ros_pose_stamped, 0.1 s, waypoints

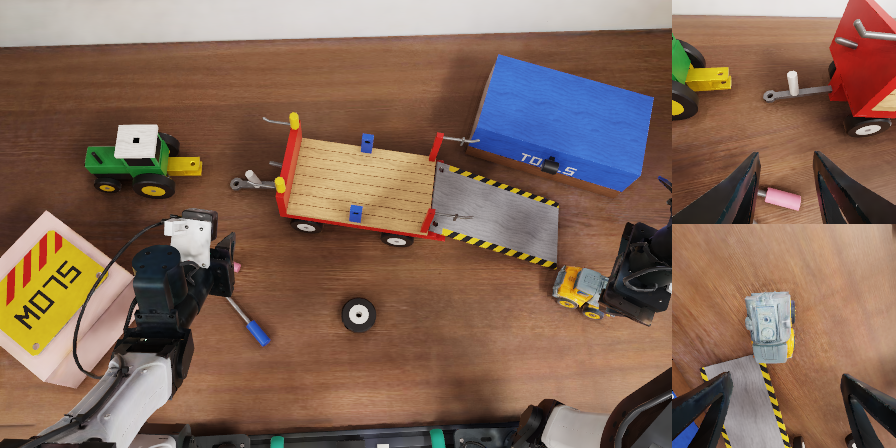R 212 -378 135, 0 1 -100, -87 49 0, 80. L 318 195 91, 82 -23 -52, -21 -97 11, 40. Camera 23 28 898, 36 -2 -93, -4 -100 0
right_pose: {position: {x: 0.2123, y: -0.3782, z: 0.1352}, orientation: {x: -0.504, y: 0.864, z: 0.002, w: 0.002}}
right_gripper: {position: 0.0799}
left_pose: {position: {x: 0.3181, y: 0.1947, z: 0.0911}, orientation: {x: 0.869, y: -0.066, z: 0.481, w: 0.098}}
left_gripper: {position: 0.0400}

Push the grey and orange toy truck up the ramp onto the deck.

right_pose: {position: {x: 0.2123, y: -0.3777, z: 0.1356}, orientation: {x: -0.505, y: 0.863, z: 0.002, w: 0.001}}
right_gripper: {position: 0.0795}
left_pose: {position: {x: 0.3628, y: 0.2075, z: 0.0884}, orientation: {x: 0.865, y: -0.013, z: 0.489, w: 0.116}}
left_gripper: {position: 0.0405}
